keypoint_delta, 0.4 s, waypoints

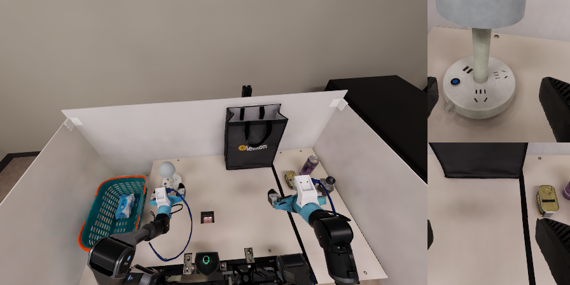R 255 615 300, -5 66 75, 100 -2 9, 92. L -258 833 439, -5 36 93, 99 -10 9, 92. Camera 931, -3 74 67, 100 3 0

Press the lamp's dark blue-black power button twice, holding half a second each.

done
